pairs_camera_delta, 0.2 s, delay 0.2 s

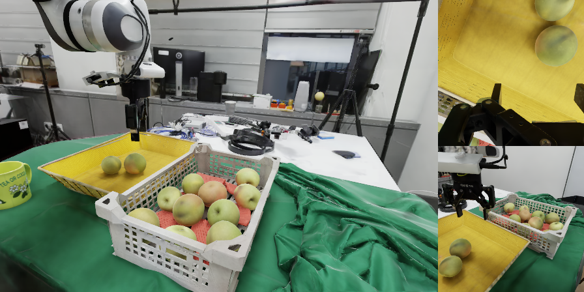R -235 -29 627, -8 93 35, -12 -36 92, 83. Camera 357, 5 -94 -34

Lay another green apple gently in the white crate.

position x=-32 y=+21 z=+50 rotation rx=-1.1 ry=+1.4 rz=-1.0 grip=+4
